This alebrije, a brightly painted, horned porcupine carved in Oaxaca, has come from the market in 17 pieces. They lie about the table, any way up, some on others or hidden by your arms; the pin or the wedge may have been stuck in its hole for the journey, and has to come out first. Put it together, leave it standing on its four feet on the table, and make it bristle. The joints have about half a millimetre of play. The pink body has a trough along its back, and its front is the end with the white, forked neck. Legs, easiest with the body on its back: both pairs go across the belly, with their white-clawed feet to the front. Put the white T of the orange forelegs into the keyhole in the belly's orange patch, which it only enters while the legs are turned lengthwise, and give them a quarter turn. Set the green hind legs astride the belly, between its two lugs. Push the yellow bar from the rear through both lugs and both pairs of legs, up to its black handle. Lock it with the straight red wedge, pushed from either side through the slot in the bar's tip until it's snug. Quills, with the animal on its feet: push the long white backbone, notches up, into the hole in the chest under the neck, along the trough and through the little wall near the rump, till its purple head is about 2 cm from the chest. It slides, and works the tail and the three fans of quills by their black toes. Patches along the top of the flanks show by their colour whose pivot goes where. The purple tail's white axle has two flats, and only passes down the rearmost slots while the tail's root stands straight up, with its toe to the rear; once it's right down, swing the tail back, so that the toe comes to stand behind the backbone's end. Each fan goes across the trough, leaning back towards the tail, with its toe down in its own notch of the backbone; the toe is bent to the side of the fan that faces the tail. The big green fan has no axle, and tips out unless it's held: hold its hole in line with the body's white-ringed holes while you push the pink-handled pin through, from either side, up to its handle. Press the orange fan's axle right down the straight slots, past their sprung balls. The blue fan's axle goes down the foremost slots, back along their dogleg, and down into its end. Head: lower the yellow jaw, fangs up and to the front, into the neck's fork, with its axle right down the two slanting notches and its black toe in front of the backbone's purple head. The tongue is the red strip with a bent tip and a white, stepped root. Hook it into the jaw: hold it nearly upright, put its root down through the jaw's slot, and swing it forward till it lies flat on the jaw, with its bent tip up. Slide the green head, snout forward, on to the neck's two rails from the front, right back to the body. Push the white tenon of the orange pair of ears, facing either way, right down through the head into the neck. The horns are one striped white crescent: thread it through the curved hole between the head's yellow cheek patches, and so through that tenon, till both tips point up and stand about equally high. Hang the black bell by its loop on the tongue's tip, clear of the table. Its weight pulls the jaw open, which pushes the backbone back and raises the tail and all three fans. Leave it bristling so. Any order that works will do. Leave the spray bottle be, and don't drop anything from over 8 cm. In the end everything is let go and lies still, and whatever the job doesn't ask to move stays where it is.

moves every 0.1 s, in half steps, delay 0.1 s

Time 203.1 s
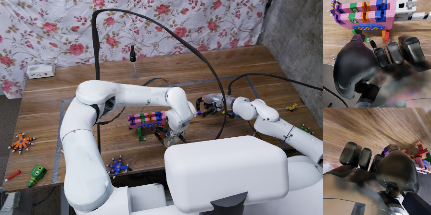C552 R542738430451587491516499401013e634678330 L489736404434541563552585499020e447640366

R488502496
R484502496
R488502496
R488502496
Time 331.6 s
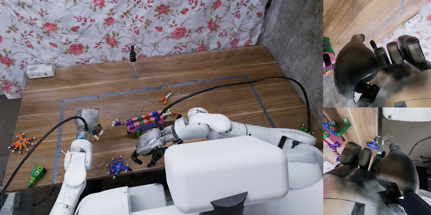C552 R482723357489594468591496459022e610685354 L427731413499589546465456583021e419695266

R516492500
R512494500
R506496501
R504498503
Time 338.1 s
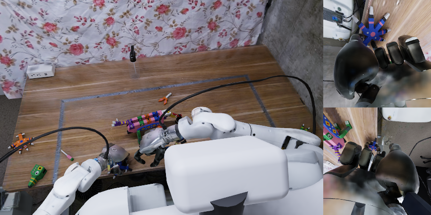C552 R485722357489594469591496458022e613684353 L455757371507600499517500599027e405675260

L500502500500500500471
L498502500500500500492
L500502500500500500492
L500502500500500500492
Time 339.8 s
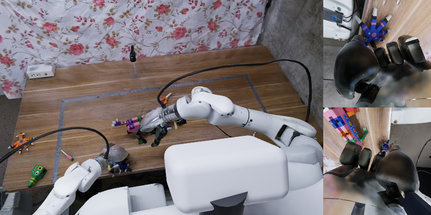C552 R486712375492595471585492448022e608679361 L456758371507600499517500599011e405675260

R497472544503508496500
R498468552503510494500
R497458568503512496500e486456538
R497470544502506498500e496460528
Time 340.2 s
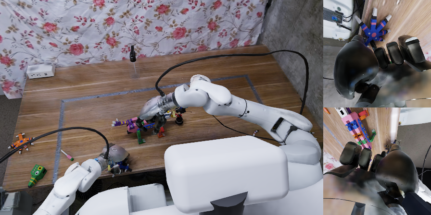C552 R486706385493596473581490443022e605675366 L456758371507600499517500599011e405675260

R499474546505506497500
R500472553503510496500
R498462566503512496500
R498472542502508498500e492460523
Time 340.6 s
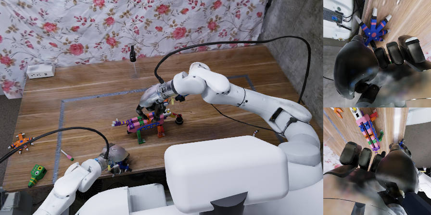C552 R486701395494597475577489438022e603668371 L456758371507600499517500599011e405675260

R498472542503508496500e494454525
R502470553503508494500
R500462567503512494500
R498476542503508496500
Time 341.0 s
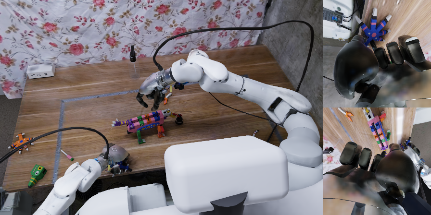C552 R486695405495597476573488433022e601661375 L456758371507600499517500599011e405675260

R498474540503506496500e491456519
R498472550501508496500e488446522
R499460571505512495500
R499474544503508496500
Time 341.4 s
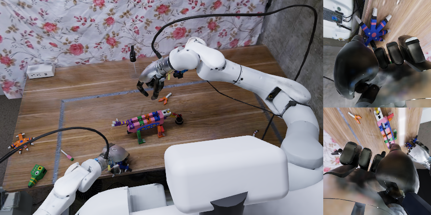C552 R486689415496597478568486428022e598653379 L456758371507600499517500599011e405675260

R498476538503508496500
R500472551501510496500e481452515
R498462564503510494500e477440517
R501474545505508497500
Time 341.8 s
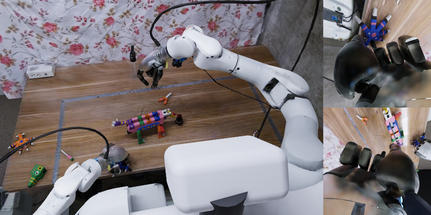C552 R486683425497598479563485424022e595646382 L456758371507600499517500599011e405675260

R499480534503506496500
R498482536501506496500
R498476538503506496500e485456508
R499480532503506496500e489456506
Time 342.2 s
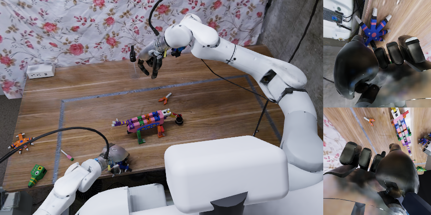C552 R487679433498598480559485421022e591640384 L456758371507600499517500599011e405675260

R502486527503504496500
R499490520
R498494514500502498500
R496494512
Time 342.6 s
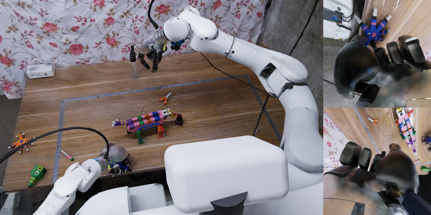C552 R487676438499598481556485419022e589634384 L456758371507600499517500599011e405675260

R496494512500502498500e496472501
R498492512e498470500
R501492516502504498500
R500496512
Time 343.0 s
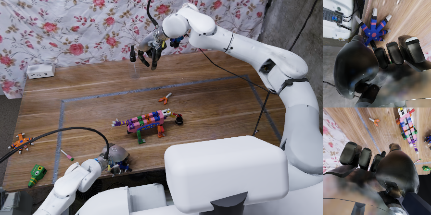C552 R487674440500598481555484418022e588631385 L456758371507600499517500599011e405675260

R497500504
hold
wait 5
L500492500
L500484500
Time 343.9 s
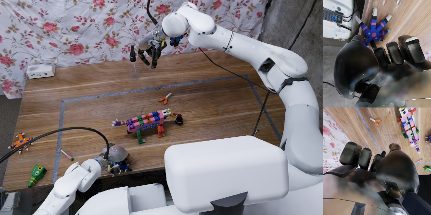C552 R487674441500598481554484417022e588630385 L455758371507600499517500599011e405675260

L506464499503506507492
L514444498504510511492
L524438502507518517492
L530442505509524522492
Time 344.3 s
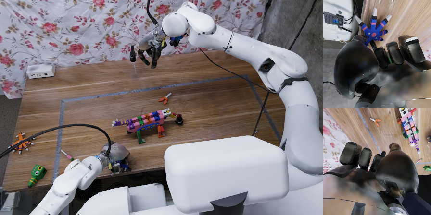C552 R487674441500598481554484417022e588630385 L456752370500600500521500598011e403672261

L533446511510526526492
L531446519512528526492
L535448524512528526492
L532450527512528528492e487502557
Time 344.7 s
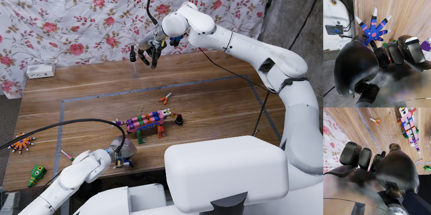C552 R487674441500598481554484417022e588630385 L461743372482598506537501593011e400668267

L532448531512528528492e493514560
L532444539512528526492
L531442545514530525492
L529442549514530526492e507530574
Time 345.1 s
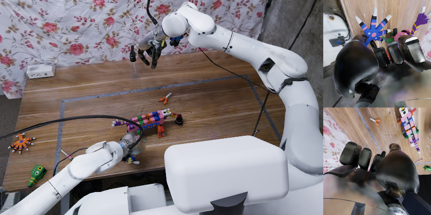C552 R487674441500598481554484417022e588630385 L466737375465593515553506585011e398670278

L527444551514528526492e514542577
L534442556516528525492
L534444558516528525492
L534446556514528525492
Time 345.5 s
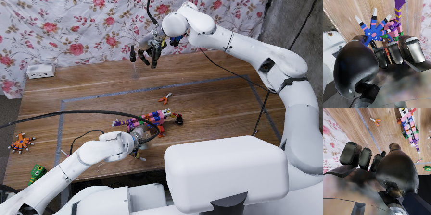C552 R487674441500598481554484417022e588630385 L469730382451583528566515574011e401676293

L531448560512528524492
L531450561512528524492
L531452563514528525492
L529454561512528524492
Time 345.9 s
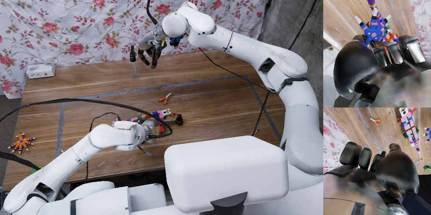C552 R487674441500598481554484417022e588630385 L473724391443570542575524561011e406680310

L529458561512528526492
L528458565512528526492
L528460565512528526492e521460584
L526460569512528526492e518448582
